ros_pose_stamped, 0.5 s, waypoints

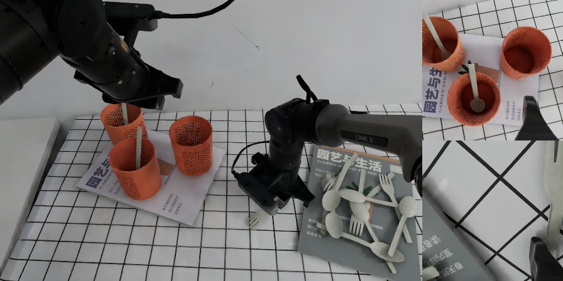R 340 -96 15, -3 -2 -100, 78 62 -3, 18. L 365 130 278, 50 -14 -85, -27 -96 -1, 27. Camera 2 24 580, 67 3 -74, 0 -100 -4
right_pose: {position: {x: 0.3399, y: -0.0955, z: 0.0153}, orientation: {x: -0.435, y: -0.900, z: 0.015, w: 0.009}}
right_gripper: {position: 0.0178}
left_pose: {position: {x: 0.3648, y: 0.1303, z: 0.2785}, orientation: {x: 0.954, y: -0.131, z: 0.269, w: 0.034}}
left_gripper: {position: 0.0275}

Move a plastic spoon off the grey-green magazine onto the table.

right_pose: {position: {x: 0.3406, y: -0.1031, z: 0.0492}, orientation: {x: -0.463, y: -0.886, z: 0.011, w: 0.004}}
right_gripper: {position: 0.0160}
left_pose: {position: {x: 0.3648, y: 0.1302, z: 0.2783}, orientation: {x: 0.953, y: -0.131, z: 0.269, w: 0.035}}
left_gripper: {position: 0.0270}
